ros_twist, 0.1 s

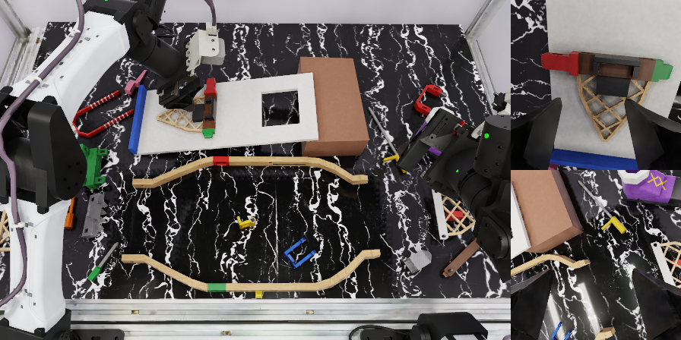R 275 -300 192, 80 -12 -59, -34 -90 -28, 86. L 491 115 91, 11 -59 -80, -99 -9 -7, 67. Camera -10 -11 724, 45 -1 -89, 0 -100 1

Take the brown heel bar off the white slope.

right_twist: {linear: {x: 0.000, y: 0.000, z: 0.000}, angular: {x: 0.00, y: 0.00, z: 0.00}}
right_gripper: {position: 0.086}
left_twist: {linear: {x: -0.004, y: 0.002, z: 0.013}, angular: {x: 0.00, y: 0.00, z: 0.00}}
left_gripper: {position: 0.067}
